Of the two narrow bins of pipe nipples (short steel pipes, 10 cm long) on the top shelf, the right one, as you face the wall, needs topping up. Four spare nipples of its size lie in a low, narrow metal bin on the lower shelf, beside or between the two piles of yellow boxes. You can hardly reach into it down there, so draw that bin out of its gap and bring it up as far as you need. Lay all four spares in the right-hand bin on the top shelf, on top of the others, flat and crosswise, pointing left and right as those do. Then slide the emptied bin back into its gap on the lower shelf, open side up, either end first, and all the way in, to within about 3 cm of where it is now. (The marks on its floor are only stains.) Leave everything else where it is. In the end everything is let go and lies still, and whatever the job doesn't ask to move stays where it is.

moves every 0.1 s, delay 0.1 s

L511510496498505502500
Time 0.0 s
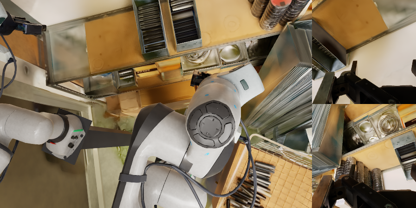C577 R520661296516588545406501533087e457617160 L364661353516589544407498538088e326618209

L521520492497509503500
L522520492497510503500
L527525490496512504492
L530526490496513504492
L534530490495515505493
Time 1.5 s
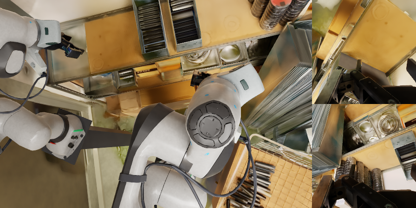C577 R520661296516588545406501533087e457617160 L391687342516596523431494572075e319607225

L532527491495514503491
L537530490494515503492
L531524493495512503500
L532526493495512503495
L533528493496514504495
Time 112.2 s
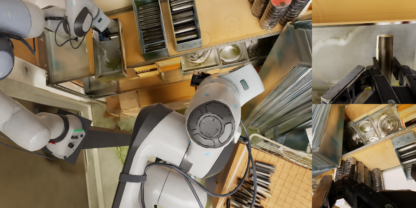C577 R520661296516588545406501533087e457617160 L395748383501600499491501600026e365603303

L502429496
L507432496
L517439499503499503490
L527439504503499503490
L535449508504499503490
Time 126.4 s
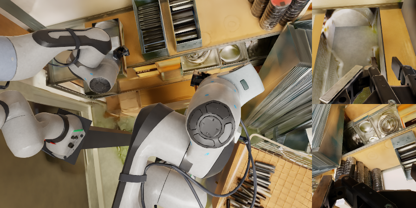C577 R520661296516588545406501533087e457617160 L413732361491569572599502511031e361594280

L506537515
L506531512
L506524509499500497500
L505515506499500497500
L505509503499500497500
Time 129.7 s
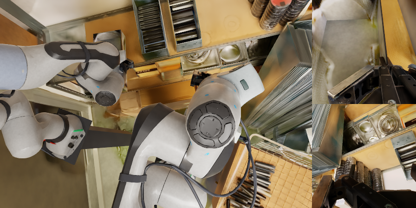C577 R520661296516588545406501533087e457617160 L419737345492572569600502509004e363594278

L494473463504501503495
L494473462504502502495
L492472461504501502495
L492472457505501502495
L491473464505501502495
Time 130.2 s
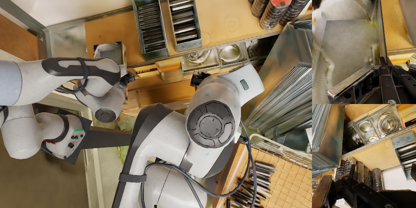C577 R520661296516588545406501533087e457617160 L420736330493573568600503508004e360592273

L492473462505501502495
L491474462505501502495
L491474458505500502495
L491475466505501502495
L491476465505501501495
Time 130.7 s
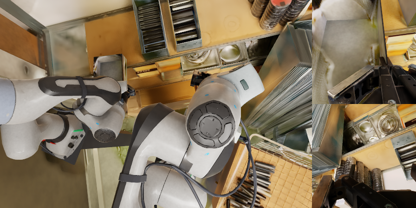C577 R520661296516588545406501533087e457617160 L422734314493572569600503506004e357592267

L491477464505500501495
L490479460504500501495
L490479467505500501495
L491485468505500501495
L491492469505500502495
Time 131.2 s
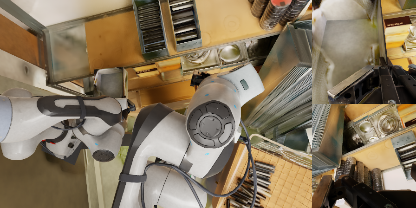C577 R520661296516588545406501533087e457617160 L423734298495572569600503504004e356592264

L492499465504500502495
L492500472504499503495
L492512480504498503495
L493522487504498504495
L493532491504497504495
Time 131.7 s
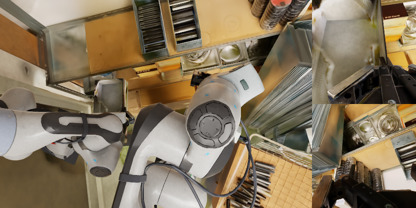C577 R520661296516588545406501533087e457617160 L422738286497572569600501503004e360592262

L496527495505499504495
L498531501505500503495
L499533506504500503495
L499536511504500502495
L499529513503500503495
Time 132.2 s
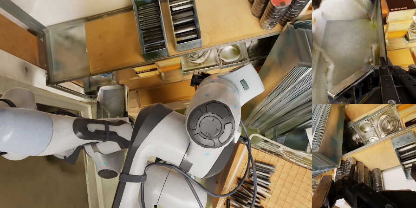C577 R520661296516588545406501533087e457617160 L420752284495572570600502505004e378598263

L498531516503499503495
L498533517503499502495
L497536519503500502495
L497529517503500502495
L495531517503500502495
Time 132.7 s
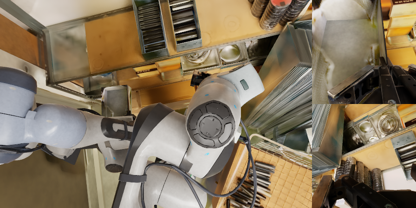C577 R520661296516588545406501533087e457617160 L419767287493571570600503507004e395608265

L496532517503500502495
L496535517503500502495
L496528515503500502495
L496530515503500502495
L496532516503500502495
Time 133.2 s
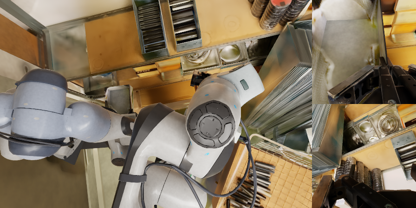C577 R520661296516588545406501533087e457617160 L418782291492571570600503508004e408621268

L496535517
L496527515
L495529514e518531508
L495531514502500501495e517533508
L495534515
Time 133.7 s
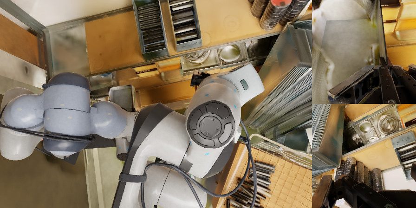C577 R520661296516588545406501533087e457617160 L416797295491571570599504509004e417635269

L495526515
L494528515503500502495
L494530514502499502495
L494534513
L494527511
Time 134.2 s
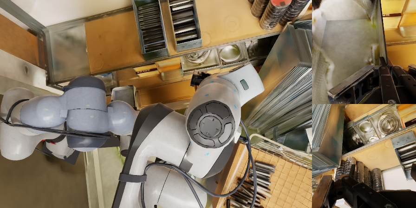C577 R520661296516588545406501533087e457617160 L415812299490571570599503511004e423649271

L493529511
L493531511502499502495
L493534511
L494527510
L493529510502499502495
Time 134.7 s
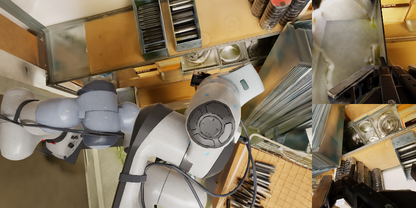C577 R520661296516588545406501533087e457617160 L413827301489571570599503512004e426665272

L493531509502498502495
L493534509
L494527508
L493528509501498501495
L494527509
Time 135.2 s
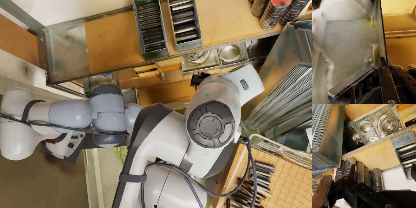C577 R520661296516588545406501533087e457617160 L411842303487570570599504514004e426680273

L495524508
L496521508502499502495
L497513507
L497509506
L497504506502499502495
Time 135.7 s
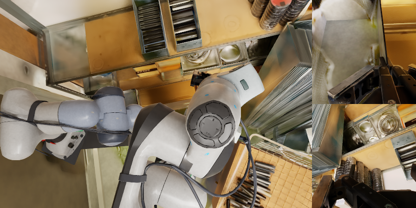C577 R520661296516588545406501533087e457617160 L409854304487571569599503516004e424692274

L498501506502499503495
L497499506502499503495
L497498506502499503495
L496497506502500503495
L496497506502500504495
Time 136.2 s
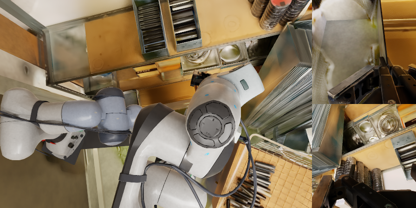C577 R520661296516588545406501533087e457617160 L409859304487571569598502517004e422697274

L496495506502500504495
L497493505501500504495
L497490505501500504495
L497488505501500504495
L497487505502500504495
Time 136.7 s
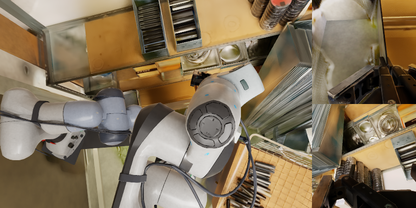C577 R520661296516588545406501533087e457617160 L408862304487571569598501518004e422699274

L498487505502500504495
L498487505502500504495
L498487504502500503495
L498487503502499502495
L498488501
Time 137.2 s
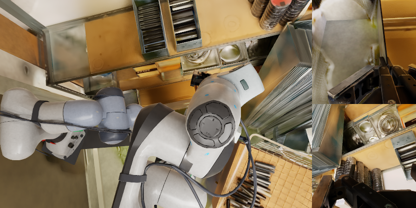C577 R520661296516588545406501533087e457617160 L408861306486570570599504517004e422699275

L498490499
L498493498
L498497497
L499500497
L500502498
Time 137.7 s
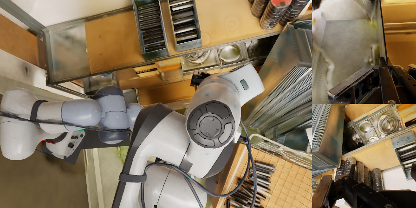C577 R520661296516588545406501533087e457617160 L408858306484569570598505518004e422696275

L501502499
L501502500
L501502500
L501502500
L501502500
L501502500
L501502500
L501502500
L502505508499501499495
L503507516498502498495
L500508531498502497495
L498510542498502497495
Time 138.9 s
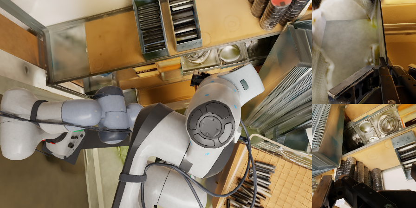C577 R520661296516588545406501533087e457617160 L408858307484569571598504518004e422696276

L495511549497502498495
L493512551496502499495
L493513541496502499495
L493514540496502499495
L493515540496502499495
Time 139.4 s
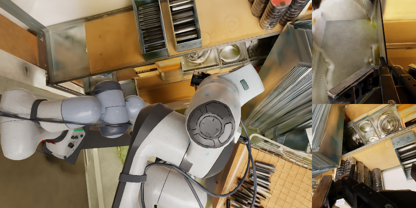C577 R520661296516588545406501533087e457617160 L406857324485568572598503517004e421697282

L495515534496502498495e489511528
L495515538496502498495e487512532
L493515541496502499495
L494514537496502499495
L493514540496503499495
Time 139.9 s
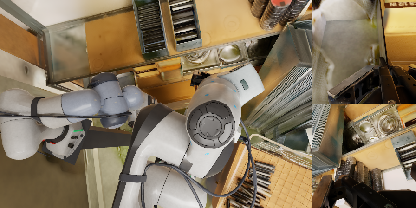C577 R520661296516588545406501533087e457617160 L404859338485569571598503518004e418698290

L493514540496504500495
L494514536496504500495e482511530
L495514532496504500495e482511531
L496517521496503499495
L497519512497503499495
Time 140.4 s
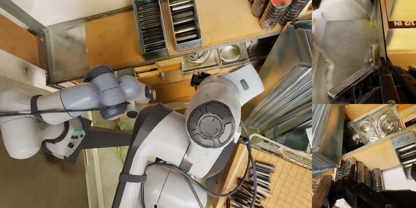C577 R520661296516588545406501533087e457617160 L401860351486569571598502518004e415700298

L500521504497504499495
L502522499497505500495e486517513
L503521498497505500495e486515513
L502519500497504500495
L501515503497504500495
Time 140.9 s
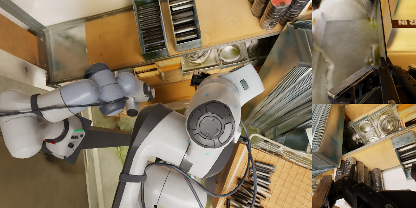C577 R520661296516588545406501533087e457617160 L401863352487570571598501518004e412702302

L501512505498504500495
L501510504498504501495
L501510503498504501495e489506514
L501510502498504501523e489506513
L500510502498504500523
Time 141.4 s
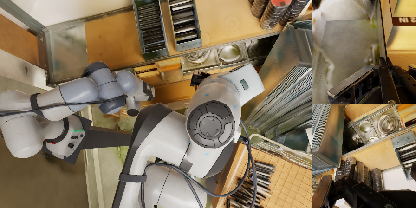C577 R520661296516588545406501533087e457617160 L401865352487570570598501518004e410703304

L499508503498503500523
L499508500498501499512
L501508496
L502508493
L502506494
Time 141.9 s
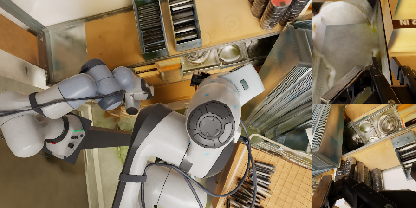C577 R520661296516588545406501533087e457617160 L401865354488570570599502515028e408704307

L501504496
L500502499
hold
hold
L502485492
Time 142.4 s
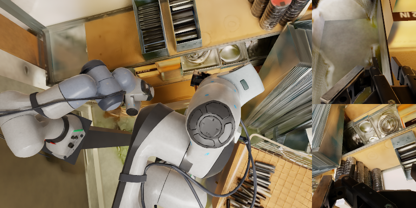C577 R520661296516588545406501533087e457617160 L401867353488571570599502515028e408704306

L503471483498499499500
L504452468497498500500
L505435455496498500500
L503440462497498501500
L497448459497498503500e519444495
L490460457496497506500e513456496
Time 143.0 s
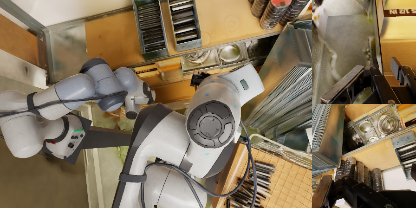C577 R520661296516588545406501533087e457617160 L405858343489574566599501515028e413695305

L483469453495496509500
L482475463497497509500
L483478463497497510507
L483479462497498511507
L483479456496498513506
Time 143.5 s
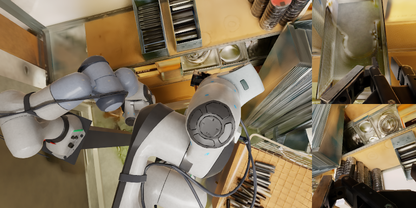C577 R520661296516588545406501533087e457617160 L402853328483578560598509516032e416687303

L486479464497498511500
L487479462497499511500
L486479461497499512500
L483480456496498513500
L485480465497499511500
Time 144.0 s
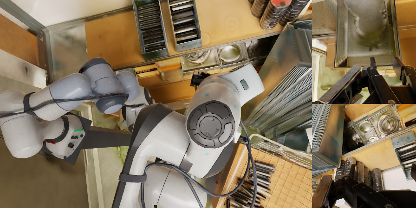C577 R520661296516588545406501533087e457617160 L400853312474581553597520516035e417686301

L483492470498499510505
L481504474498499510505
L480510478499499509505
L479524485500499508500
L480536493501499506500
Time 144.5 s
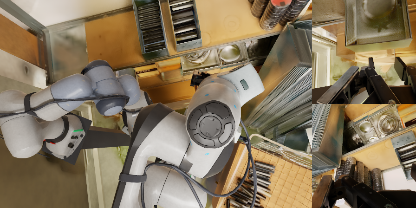C577 R520661296516588545406501533087e457617160 L397854301468582548595529515040e418689299

L483535498502499505500
L484531509502499504500e494533489
L484525519502499504500e494526493
L486514529502499503500
L489505532502499503500
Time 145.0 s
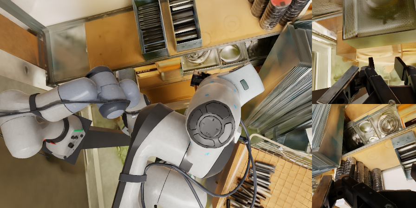C577 R520661296516588545406501533087e457617160 L392866303467581549594530514040e415699298

L490499535503499501500
L490496535505499498500
L489495536506500496500
L489494541508500494500
L489494544509501494500
